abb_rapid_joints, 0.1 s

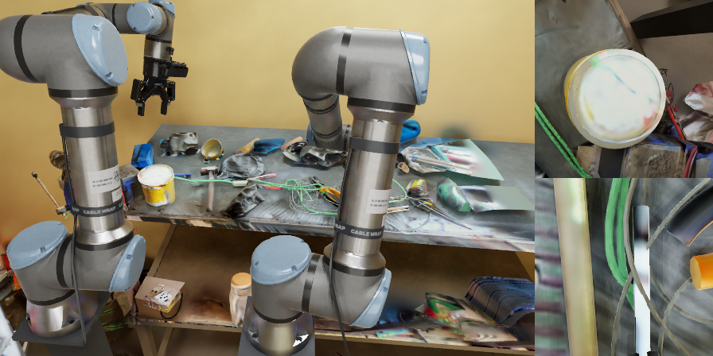R joints -103 -112 -114 -44 90 -123, 484 -500 20, 0 0 -100, 94 33 0, 7. L joints -88 -103 -81 -102 99 119, 515 172 285, -27 15 -95, -83 46 31, 87. Camera -582 -280 790, 84 8 -54, 9 -100 0
T_ROB_R: MoveAbsJ [-103.2,-112.1,-114.4,-43.6,89.7,-122.6], vmax, fine, tool0;
T_ROB_R: g_MoveTo 6.6;
T_ROB_L: MoveAbsJ [-88.5,-103.2,-80.6,-101.7,99.0,118.9], vmax, fine, tool0;
T_ROB_L: g_MoveTo 87.2;

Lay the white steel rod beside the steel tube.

T_ROB_R: MoveAbsJ [-103.3,-113.0,-114.7,-42.4,89.6,-122.7], vmax, fine, tool0;
T_ROB_R: g_MoveTo 0.0;
T_ROB_L: g_MoveTo 87.6;
